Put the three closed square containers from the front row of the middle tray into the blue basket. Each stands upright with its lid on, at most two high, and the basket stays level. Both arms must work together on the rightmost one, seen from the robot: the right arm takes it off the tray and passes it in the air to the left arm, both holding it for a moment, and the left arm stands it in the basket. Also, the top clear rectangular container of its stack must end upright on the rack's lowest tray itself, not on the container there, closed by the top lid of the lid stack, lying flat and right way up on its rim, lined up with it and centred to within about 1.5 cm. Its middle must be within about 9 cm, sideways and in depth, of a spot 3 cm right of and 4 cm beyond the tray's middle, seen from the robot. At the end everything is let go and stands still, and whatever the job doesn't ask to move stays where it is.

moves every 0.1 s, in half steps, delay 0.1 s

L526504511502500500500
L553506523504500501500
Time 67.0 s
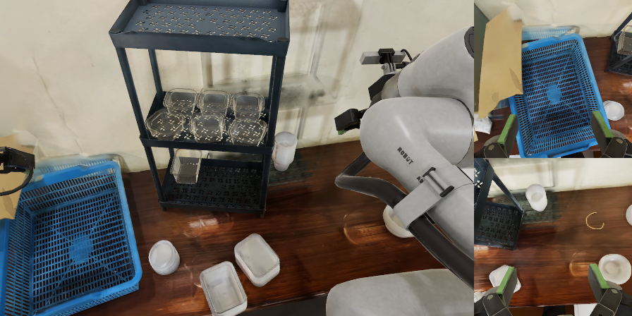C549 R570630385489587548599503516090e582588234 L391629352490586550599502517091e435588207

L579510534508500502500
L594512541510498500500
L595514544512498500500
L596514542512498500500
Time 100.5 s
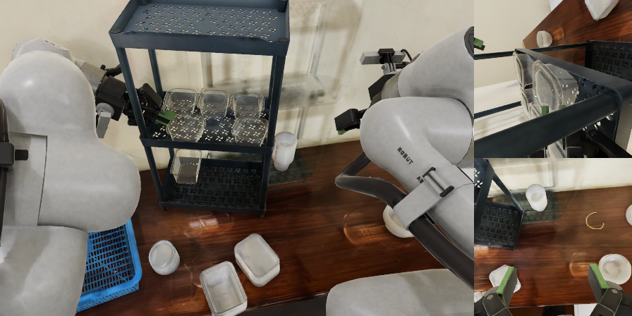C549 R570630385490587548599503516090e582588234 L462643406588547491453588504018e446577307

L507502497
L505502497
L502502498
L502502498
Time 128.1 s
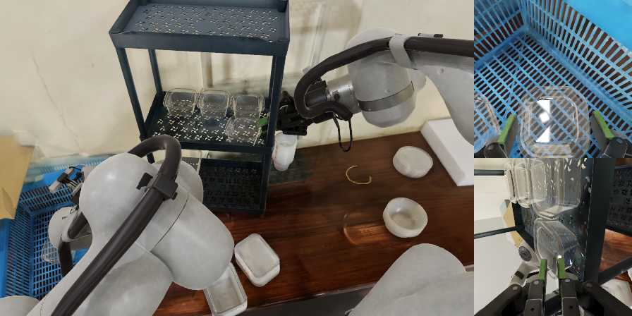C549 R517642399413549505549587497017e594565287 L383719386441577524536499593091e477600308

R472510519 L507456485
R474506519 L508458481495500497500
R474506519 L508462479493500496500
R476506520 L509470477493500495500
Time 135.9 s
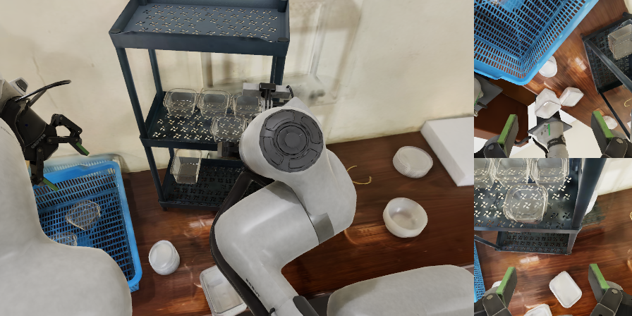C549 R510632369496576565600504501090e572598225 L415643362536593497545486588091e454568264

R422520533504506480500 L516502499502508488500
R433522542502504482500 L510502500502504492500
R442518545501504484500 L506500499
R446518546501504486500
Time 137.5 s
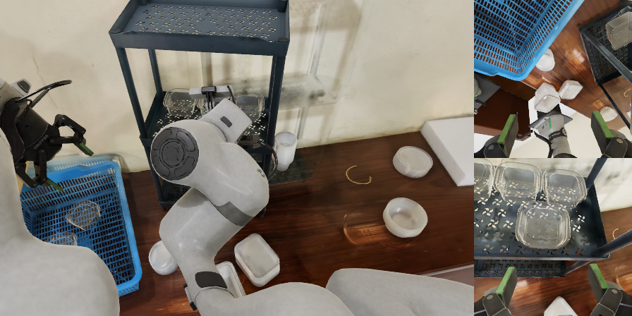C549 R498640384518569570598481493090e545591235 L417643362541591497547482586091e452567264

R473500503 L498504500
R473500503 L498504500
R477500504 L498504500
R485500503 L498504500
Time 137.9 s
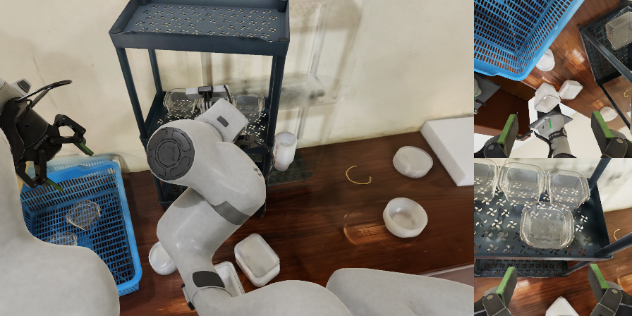C549 R496640384518569570598481494090e545591236 L417643362541591497547482586091e452567264

R493502503
hold
hold
hold
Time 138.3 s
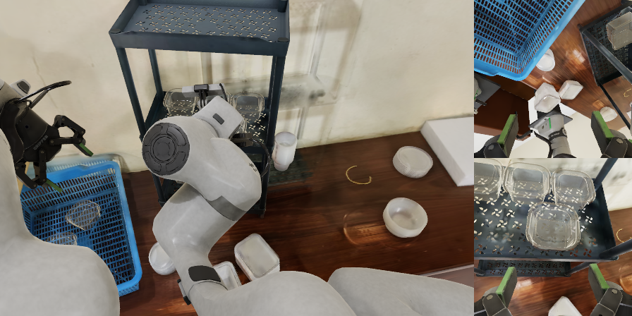C549 R494640385517570570598481494090e544589238 L417643362541591496547482587091e452567264

R503498496
R503498496
R503498496
R503498496
R503498496
R503498496
R503498496
R505504515500504498500
R506510532500506498500
R507514548500508498500
R506516560500508500500
R500516563
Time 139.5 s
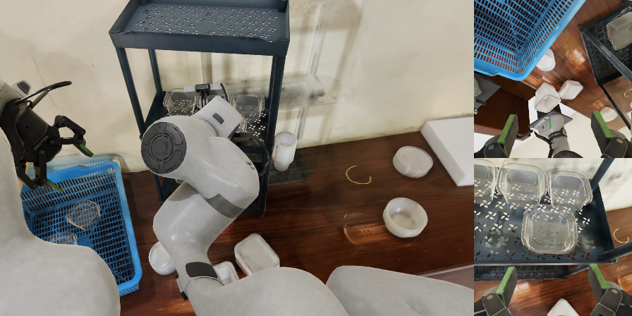C549 R496641388521569570597480491090e541589239 L417644362541591496547483587091e452567264

R496516562
R491514557
R489512553497496504500
R490510551497496504500
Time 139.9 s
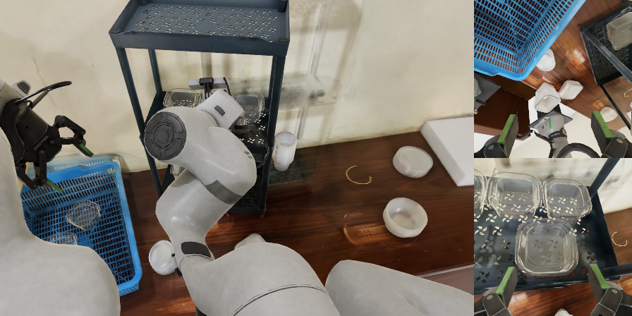C549 R498643395524568569597479488090e535588245 L417644362541591496547483587091e452567264

R490510551497494504500
R490510551497494504500
R490510551497494504500
R490508541497494504500
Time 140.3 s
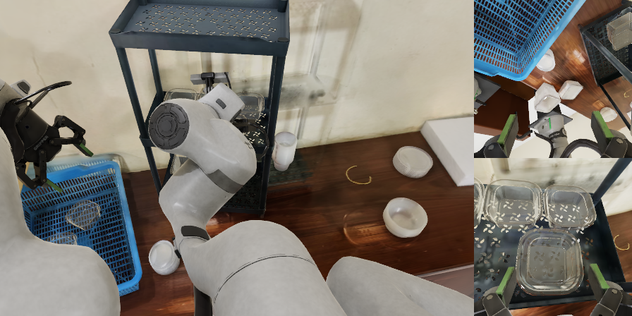C549 R498644401524568569597479488090e532586250 L417644362541591496547483587091e452567264

R488504528497494504500
R492502519499494504500
R498502512499494504500
R502502511500494502500
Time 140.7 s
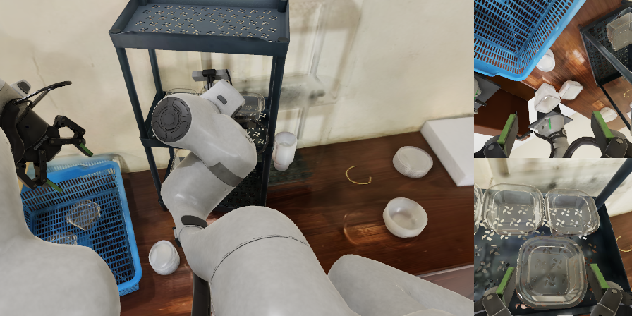C549 R498645404523569569597480488090e531585253 L417644362541591496547483587091e452567264

R508502510
R508502510
R508502510500494502500
R506502509499494506500
R506504509500494508500
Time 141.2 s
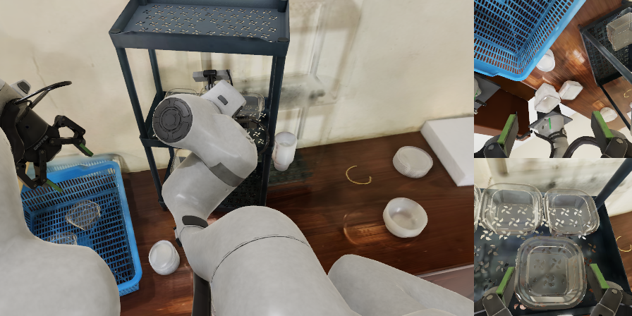C549 R499646404523569569597480488090e531584253 L417644362541591496547483587091e452567264

R504506509500494512500
R503508507499494514500
R501510504499494516500
R500512500498494518500
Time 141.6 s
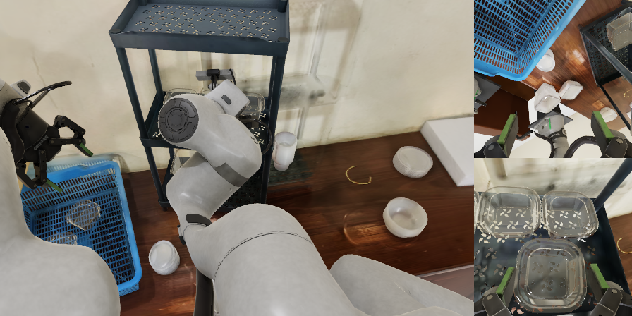C549 R500645405522568570598482488090e531584253 L417644362541591496547483587091e452567264

R496514497500496522500
R495514497499496526500
R495514497500496529500
R495514497500496529500
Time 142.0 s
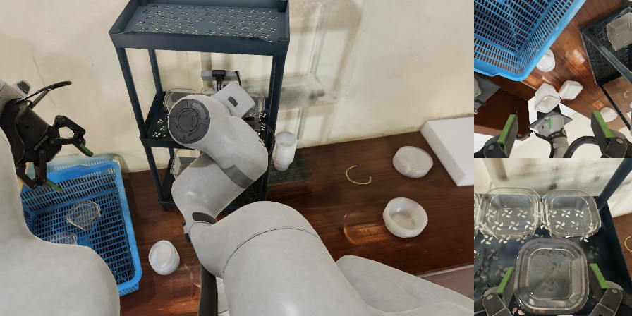C549 R500646405517569570598487488090e533583253 L417644362541591496547483587091e452567264

R496512497499496524500
R496510497498498518500
R496508497497498514484
R496506497498498510484
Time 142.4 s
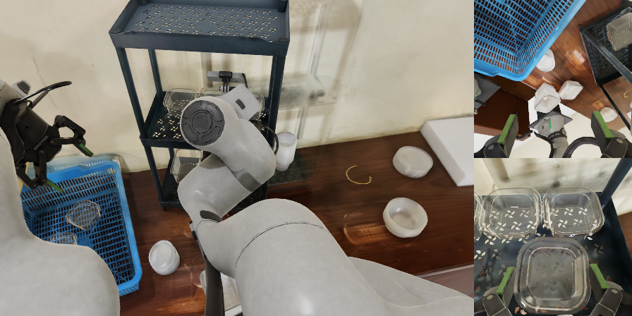C549 R499647405511570571599495489089e535581254 L417644362541591496547483587091e452567264

R496506497498498510487
R498506498498498510487
R498506498498498508487
R498508498
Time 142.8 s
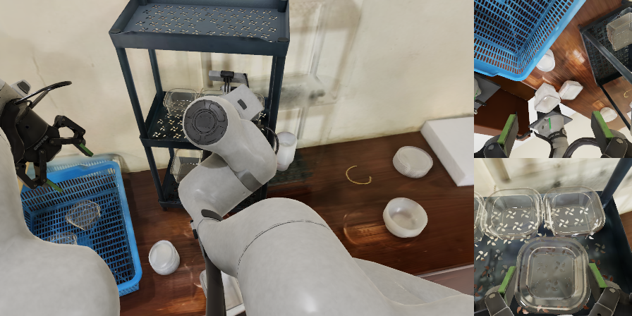C549 R499647405509570571599498489088e536581254 L417644362541591496547483587091e452567264

R498508498
R498508498
R498508498
R498486498
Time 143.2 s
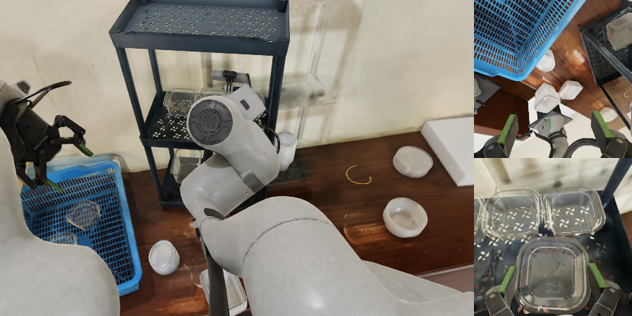C549 R499647405508570571599500489088e537580254 L417644362541591496547483587091e452567264

R498462498
R500440498
R502418500
R500426502
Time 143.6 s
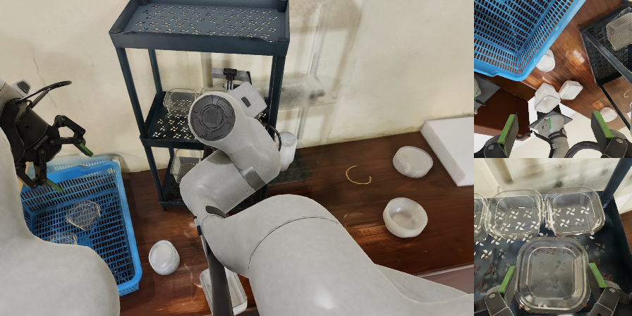C549 R499644404506571570600501490088e539579254 L417644362541591496547483587091e452567264

R502444502
R504462503
R506472501501502494490
R506474501503502495490
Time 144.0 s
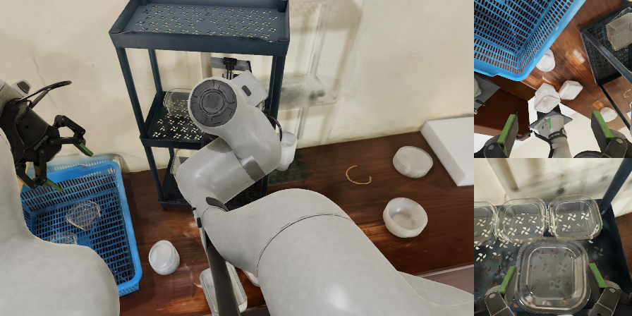C549 R498640405505572570600502491088e541579253 L417644362541591496547483587091e452567264

R505474503503502495490
R505474503503502495490
R507480504
R507486504
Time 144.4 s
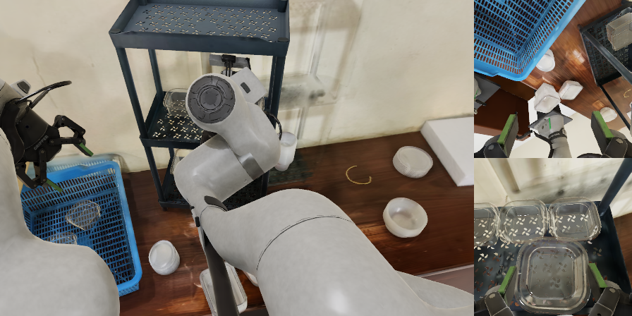C549 R498638404506572570600501491088e540579253 L417644362541591496547483587091e452567264

R507494504
R507500505
R505502505
R501504504
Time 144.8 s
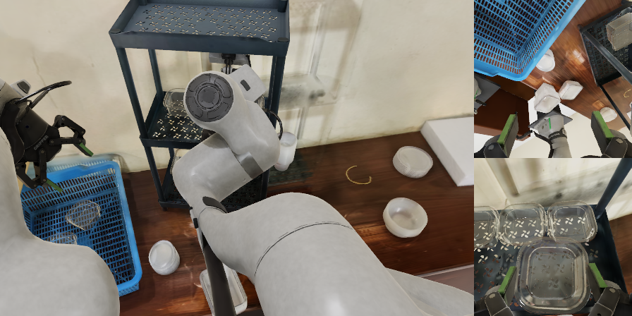C549 R499636404507571570600500490088e540580252 L417644362541591496547483587091e452567264

R500504502
R496504501
R496504499
R496504499
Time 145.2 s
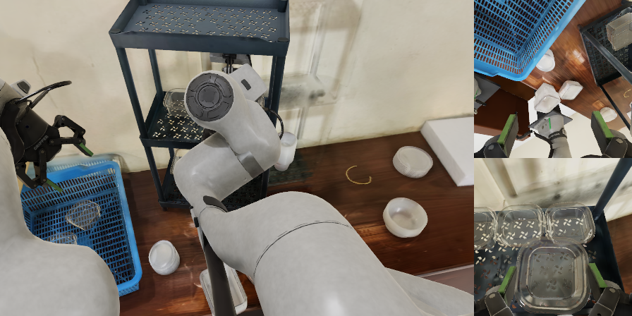C549 R500636405508571570599499490088e540580252 L417644362541591496547483587091e452567264

R496502499
R498502502
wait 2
R497500485 L516500489
R494500468 L533500478
R493500452 L552500464
R494500438 L566500448
R499498422 L549502451
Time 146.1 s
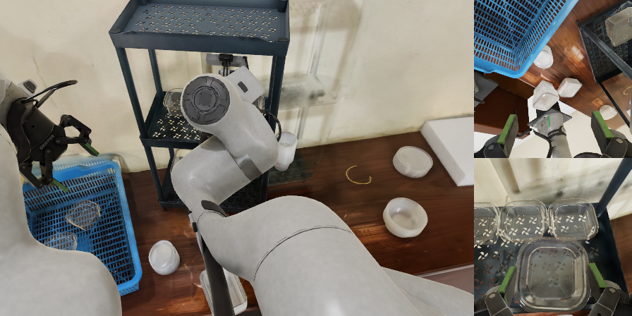C549 R498637402507571570600498491088e541581250 L422643361542591496547482586091e453568262

R504494411 L529502459
R506492401501504504490 L510502469
R504492397501504506490 L501504476
R504492397503500507490 L500504480
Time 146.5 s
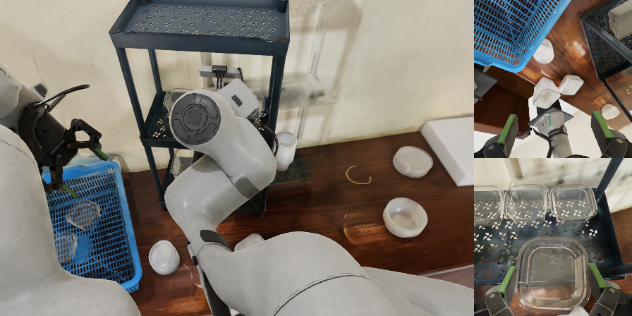C549 R496636392508571570600497491088e545585242 L426643358540591496547483586091e458570258

R506492401503496507490 L501504484
R496496407503480507490 L502502488
R487500414503468507490 L503500495
R469508422501454506490
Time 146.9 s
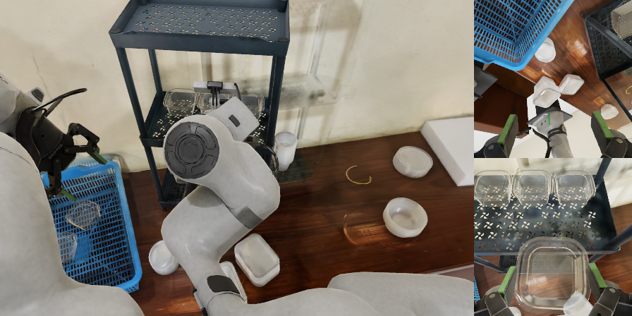C549 R493635379505570571600497496088e554590233 L426644356541591496546483587091e460571257

R453514429503446507490
R439520439501442504490
R430524443501440504490
R421528447499440504490
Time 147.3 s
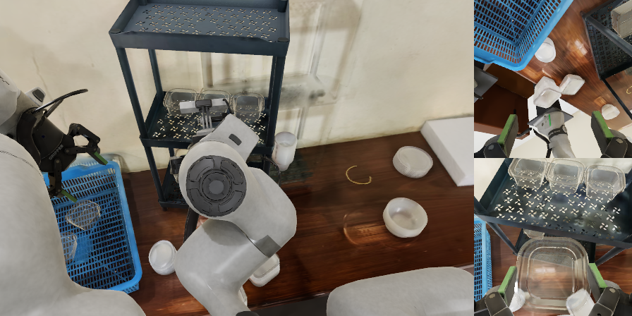C549 R487636370489568572599498517088e566591230 L427643356540591497546483587091e460572256

R416532449495440505490
R435530460493454505490
R432532462491456502490
R427530459493456503490
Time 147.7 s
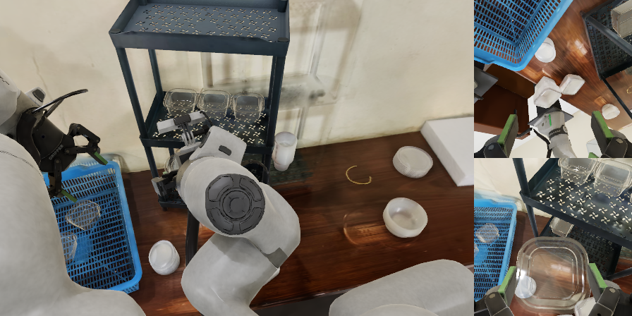C549 R475638362469567568590497544088e575584237 L427643356540591497547483587091e460572256

R434526462493460503490
R427526457492458500490
R421522456492456500490
R423518458492460500490
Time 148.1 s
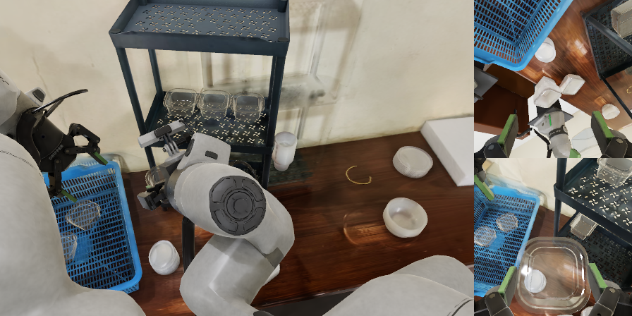C549 R465641357457568560580496560088e577577246 L427643356540591497547483587091e460572256

R418516459492460500490
R422514464492464498490
R427512469492466498490
R436510473492470498490
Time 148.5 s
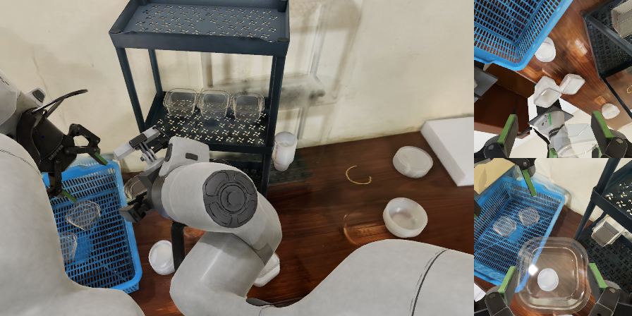C549 R456642352449569552569496572088e577571255 L427644356541591496547483587091e460572256

R455510483494478499490
R462510486496482501490
R467510489496484501490
R470508488498484500490
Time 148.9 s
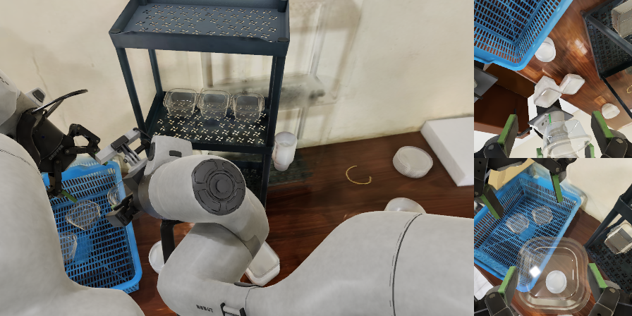C549 R448642349445570545560497580088e575567263 L427644356541591496547483587091e460572256

R471508490498484500490
R473508491498486500490
R475508491498486500490
R475508491498488500490
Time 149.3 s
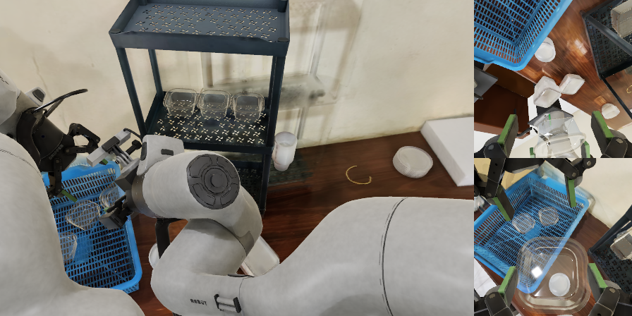C549 R445643348442570541556497583088e574565267 L427643356541591496547482587091e460572256

R479508492498488500490
R485508495498490500490
R491508496498494502490
R495508497
